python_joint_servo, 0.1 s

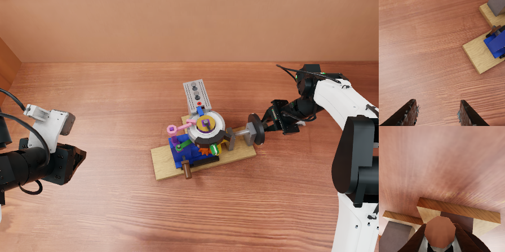R joints 0 135 104 -59 -35 69, 448 -158 53, 1 58 -82, -94 -28 -21, 21. L joints 22 64 70 -67 19 31, 256 296 270, 55 -13 -82, -23 -97 0, 36. Camera 54 8 754, 49 8 -87, 5 -100 -6
right.servo_j([-0.004, 2.348, 1.809, -1.034, -0.618, 1.203])
right.gripper.move(0.021)
left.servo_j([0.377, 1.125, 1.230, -1.173, 0.338, 0.540])
left.gripper.move(0.036)

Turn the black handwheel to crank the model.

right.servo_j([0.003, 2.397, 1.920, -1.050, -0.620, 1.222])
right.gripper.move(0.000)
left.gripper.move(0.037)
